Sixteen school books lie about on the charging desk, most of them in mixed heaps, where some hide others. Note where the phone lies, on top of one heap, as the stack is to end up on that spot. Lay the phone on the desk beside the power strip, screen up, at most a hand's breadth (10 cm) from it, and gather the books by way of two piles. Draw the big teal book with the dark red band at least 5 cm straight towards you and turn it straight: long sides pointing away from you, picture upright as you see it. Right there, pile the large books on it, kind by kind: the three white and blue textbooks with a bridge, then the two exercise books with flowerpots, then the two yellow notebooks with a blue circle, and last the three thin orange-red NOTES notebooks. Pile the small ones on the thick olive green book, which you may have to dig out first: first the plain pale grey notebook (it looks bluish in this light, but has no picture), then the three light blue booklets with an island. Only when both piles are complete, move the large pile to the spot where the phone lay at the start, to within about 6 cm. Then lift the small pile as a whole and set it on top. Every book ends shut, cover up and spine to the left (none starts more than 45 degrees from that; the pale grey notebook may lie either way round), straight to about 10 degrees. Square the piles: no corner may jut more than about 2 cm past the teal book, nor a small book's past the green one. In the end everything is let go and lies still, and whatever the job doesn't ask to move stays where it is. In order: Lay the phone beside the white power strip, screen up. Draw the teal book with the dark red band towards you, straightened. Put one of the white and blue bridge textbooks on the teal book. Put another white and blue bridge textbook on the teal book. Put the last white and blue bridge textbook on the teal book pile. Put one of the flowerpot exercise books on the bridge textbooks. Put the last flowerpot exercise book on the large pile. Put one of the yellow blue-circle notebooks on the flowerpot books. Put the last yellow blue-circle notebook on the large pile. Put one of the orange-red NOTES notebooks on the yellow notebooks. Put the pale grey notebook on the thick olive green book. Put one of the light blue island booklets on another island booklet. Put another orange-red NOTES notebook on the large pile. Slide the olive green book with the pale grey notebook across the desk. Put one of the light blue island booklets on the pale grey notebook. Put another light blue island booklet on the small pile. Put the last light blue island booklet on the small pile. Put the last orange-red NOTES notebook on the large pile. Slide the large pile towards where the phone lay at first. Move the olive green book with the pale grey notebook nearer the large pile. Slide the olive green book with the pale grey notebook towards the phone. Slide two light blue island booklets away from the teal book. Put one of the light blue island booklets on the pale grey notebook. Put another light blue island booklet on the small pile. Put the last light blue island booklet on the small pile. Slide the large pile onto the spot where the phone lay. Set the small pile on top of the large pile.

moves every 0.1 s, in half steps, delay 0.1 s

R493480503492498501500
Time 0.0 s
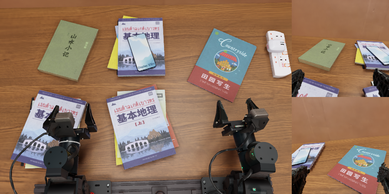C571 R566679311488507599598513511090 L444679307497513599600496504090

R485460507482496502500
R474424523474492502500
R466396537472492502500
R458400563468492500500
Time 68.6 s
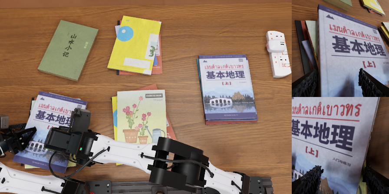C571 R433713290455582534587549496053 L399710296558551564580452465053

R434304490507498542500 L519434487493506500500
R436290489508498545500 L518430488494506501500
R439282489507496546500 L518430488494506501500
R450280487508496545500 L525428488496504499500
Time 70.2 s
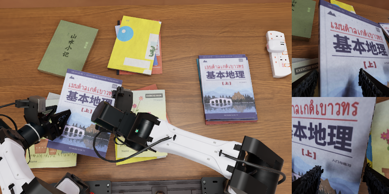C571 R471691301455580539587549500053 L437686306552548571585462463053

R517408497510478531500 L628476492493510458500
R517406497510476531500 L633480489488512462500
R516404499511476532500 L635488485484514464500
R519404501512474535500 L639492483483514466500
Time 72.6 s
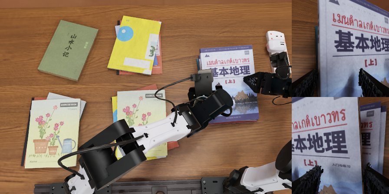C571 R592698335454574549588545515053 L558697331537556574589455490053

R452514520524478529500 L583482497510506473500
R438514512518480530500 L567482491508508474500
R430522502513484534500 L561486487506510477500
R427518495507486535500 L558488480504512481500
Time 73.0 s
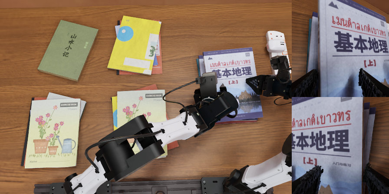C571 R595708337454573551588542521053 L561705333536554576588453492053

R427510492505486535500 L555490478503514482500
R426496494506486533500 L554482475503516482500
R425490499507486532500 L556476473501516481500
R446492501504490522500 L532480483504508491500
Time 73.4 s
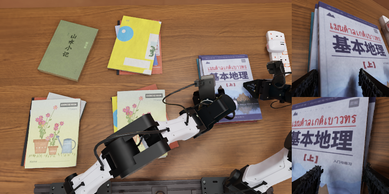C571 R595713336453573550588542521053 L561711333535554576588454493053

R463494503504492512500 L509486494506500499500
R479496505501494506500 L490490503508494503500
R492500504500496500500 L474496509510488507500
R506494512504496498500 L465492507510490507500
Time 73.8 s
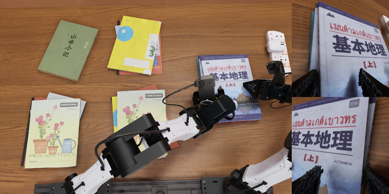C571 R595713336453573550588542521053 L561711333535554577588454493053

R521488522508498496500 L459490506508492506500
R533470533516498492500 L458476504508492506500
R542448544524498487500 L458460507507492507500
R540422548525498486500 L471430514509492501500
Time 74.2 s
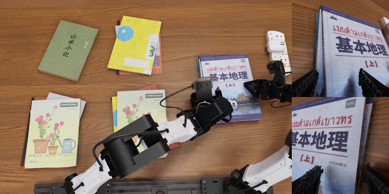C571 R598713338455573552589539523053 L558712331533554577589455493053

R529404545524498487500 L485392518513494495500
R497402505503498502500 L484378516512494496500
R470402466484498516500 L479384512508494503500
R476418475492500511500 L484408516508494503500
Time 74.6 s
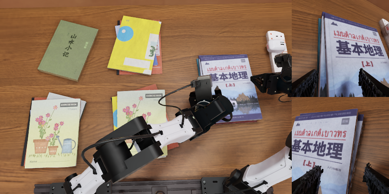C571 R597704336451574546587544521053 L555703330532557576590458494053

R497434505507500500500 L493422520512494496500
R504450515512500496500 L495434521513494495500
R502454514511500498500 L492442519512494496500
R502456514511500498500 L492442519512494496500
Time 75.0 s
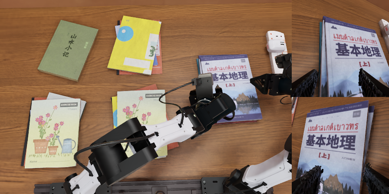C571 R597702336451574546587545520053 L555701330532556576590458493053

R502456514511500498500 L492442519512494496500
R502460511511500498500 L493448517510494497500
R500472507507500500500 L494462515508494499500
R498488503 L495482511504496501500
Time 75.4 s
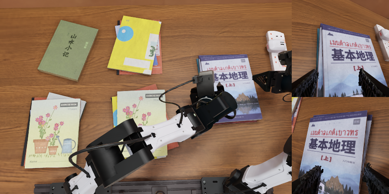C571 R597697337452573550588542523053 L556694331532552579589456493053

L493500507
L494504505
L495504504
L498504503
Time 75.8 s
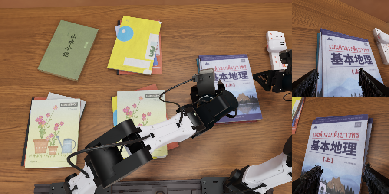C571 R597696337452572550587543523053 L555694332531552580590457493053

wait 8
L501504498
R478504489500500500505 L480506491500500500505
R457504482500500500505 L458506483500500500505
R422506462502502501500 L424510469496502502500
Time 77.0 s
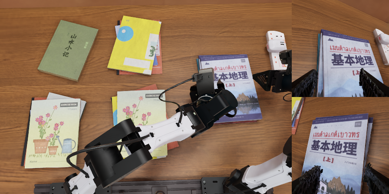C571 R596697336452572550587543522057 L553694332531552580590457493057

R397506455504502501500 L406508460493504503500
R382508446504506501500 L395508455490508503500
R379512442503510502500 L391512450488512504500
R379516439502514504500 L390518447487514505500
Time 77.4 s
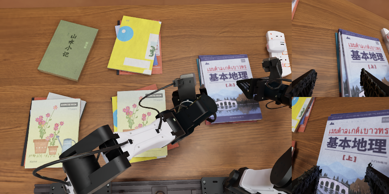C571 R575695329453567557588538527057 L533694325530556577591458495057

R383520440501518506500 L393520444485516507500
R386524439500520507500 L396522443484518506500
R392528438497524508500 L394524442483518507500
R399530441497526505500 L395528441483518507500
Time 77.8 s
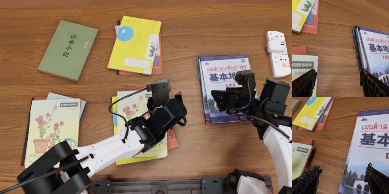C571 R552695319452561563587538531057 L513694319532561572591459494057

R406530446498530503500 L399530438483520507500
R419530455499532502500 L405530440483520507500
R432530462500536500500 L409530441483520507500
R440530467501540498500 L417530441484522506500
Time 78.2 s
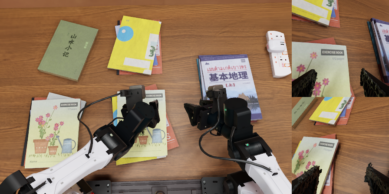C571 R530696309450558564586540531057 L495694312532567567592462493057

R443526470507542497500 L417530441484522506500
R451524475507540497500 L423530443487522505500
R459524481505540496500 L430530446489520502500
R475518490505534496500 L450528453492520501500
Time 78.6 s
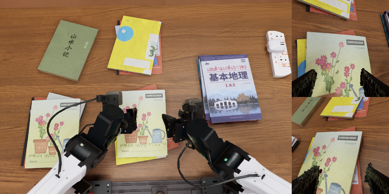C571 R517700302455559567589538526057 L480695306533570563593463493057

R476498500510530500500 L464530457493518500500
R486482512512524504500 L487528466493516500500
R498484516510518503500 L501530474493514500500
R508488516509514501500 L508530479492512501500
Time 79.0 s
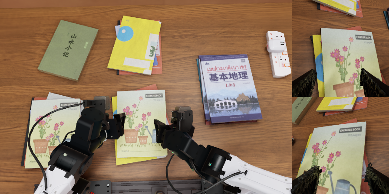C571 R514701300461559571591538519057 L475695303536570562592463488057

R504490512509510501500 L505532482492508501500
R503490510507508500500 L503530482492506501500
R503492510508506499500 L503530482490506500500
R503494507506506499500 L504522488493504500500
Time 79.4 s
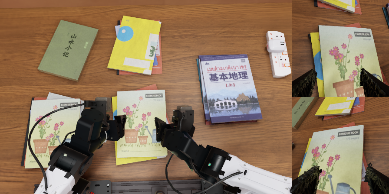C571 R514700301462557573591538517057 L475697302537571560592463487057

R502496504 L503514492
L501508496
hold
hold
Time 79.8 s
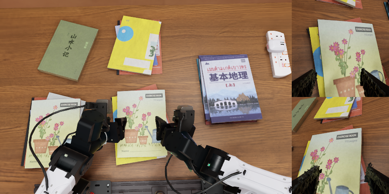C571 R515700302464556575591537516057 L476698301537572558592463487057

hold
hold
R495524504 L505520503
R493546507 L510542507
R501572506496498495500 L508564503
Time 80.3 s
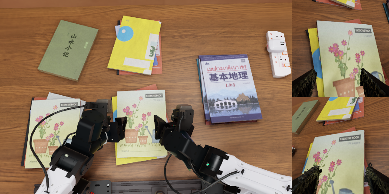C571 R511699304461552576589541517057 L476700302538570560592462486057

R517594497494498488500 L506572499
R522586493492496487500 L502558497
R524574490492498487500 L501544496
R523554492495498489500 L500526497
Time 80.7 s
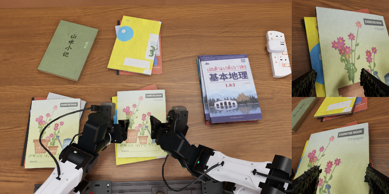C571 R510709304462553576590541517057 L477711302538572558592463486057

R521546491495498489500 L500520500
R524540490495498489500 L500516500
R523538492495498489500 L500514500
R521532491496498492500 L500510500
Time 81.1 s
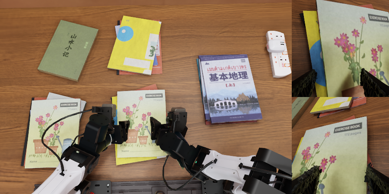C571 R510713304462553576590540517057 L477714302538572557592463486057

R523528492496498492500 L500504500
R523524492496498492500
R521522491496498492500
R521522491496498492500
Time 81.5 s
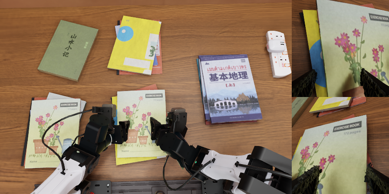C571 R511714304462553576590540517057 L477714302538572558592463486057

R521522491496498492500
R516518494496498492500
R508510496
R505506496
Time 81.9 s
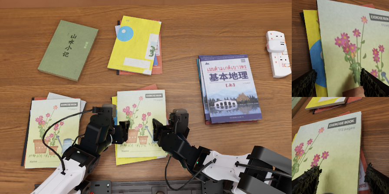C571 R513715303463555575591538517057 L477714302537572558592463487057

R505506496
R504504498
hold
hold
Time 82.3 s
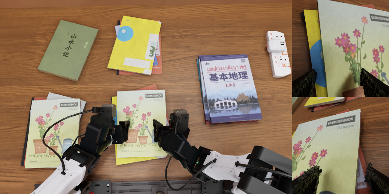C571 R513716303463556574591537517057 L477714302537572558592463487057

hold
hold
R490498490 L509504491
R481498479 L519504484
R468490480500498507500 L527500482498504496500
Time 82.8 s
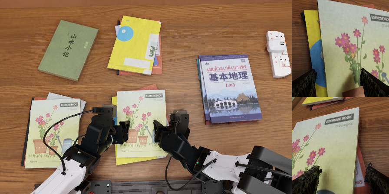C571 R513717301464558573592535518057 L478714301536572559592464487057

R458480487500496514500 L530494485497508490500
R447472492498492520500 L536486487496514485500
R435466491497488525500 L546480483495518479500
R432464489496486527500 L553476484495522477500
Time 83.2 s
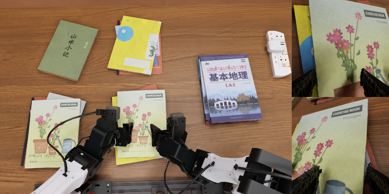C571 R511717299461558572591537519058 L480714300538572558592463486057

R424460486495482528500 L560470481495526472500
R423450487495482528500 L562460482497526473500
R423442487496482529500 L562450485498526472500
R422424489498482530500 L564434489500526473500
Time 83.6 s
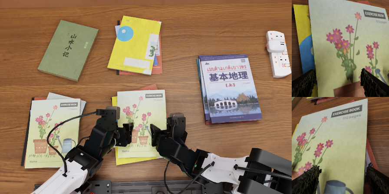C571 R511717299461559571591537519058 L480714299539572557591462486058

R420408492500484532500 L564416496502526472500
R422390496503486534500 L563396505507524473500
R425380496503486534500 L562378512512522472500
R437368499503486534500 L571362518516520470500
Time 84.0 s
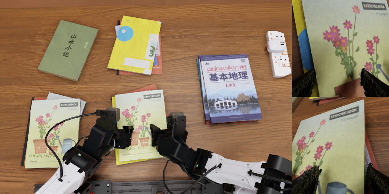C571 R511712299461560570591537519058 L481711297539575552591461487058

R447362502503484534500 L577356520516520470500
R472374512504482532500 L600362529515516472500
R495390518505478528500 L617372536514514473500
R505416518504472525500 L626398537511512474500
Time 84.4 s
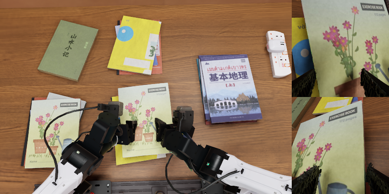C571 R517700303463558573591539515058 L487699300541573554591461484058

R505438513504466522500 L627416538510510475500
R504460505503462517500 L623428533509508477500
R503478495501458513500 L622428535510508475500
R502482494499458512500 L618424537511506474500
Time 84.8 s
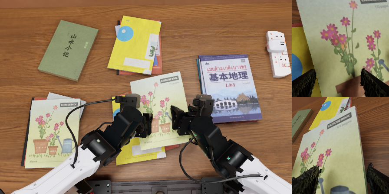C571 R530695310463554576590541514059 L500698305541573555591461485058

R499482494499458512500 L614422539513506475500
R496482495501458513500 L614422539512506476500
R497480498502458514500 L614422539512506476500
R498478499502458514500 L616422540512506476500
